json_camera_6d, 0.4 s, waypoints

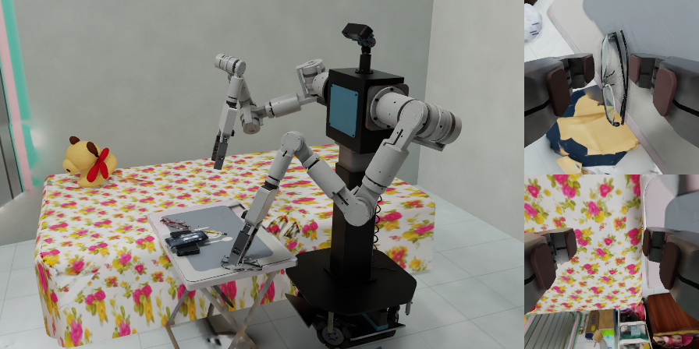R -210 -53 2263, -26 92 29, 16 34 -93, 101. L -90 291 1690, -42 89 16, 26 -5 96, 59. Camera 881, 0 -94 -34
{"right": {"position": [-0.210, -0.053, 2.263], "rotation": [0.953, 0.194, 0.233, 0.159, 0.335, -0.929], "gripper": 0.101}, "left": {"position": [-0.090, 0.291, 1.690], "rotation": [-0.871, -0.444, 0.208, 0.257, -0.053, 0.965], "gripper": 0.059}}

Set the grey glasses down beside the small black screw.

{"right": {"position": [-0.210, -0.053, 2.263], "rotation": [0.953, 0.194, 0.233, 0.159, 0.335, -0.929], "gripper": 0.101}, "left": {"position": [-0.089, 0.295, 1.691], "rotation": [-0.872, -0.442, 0.209, 0.258, -0.053, 0.965], "gripper": 0.058}}
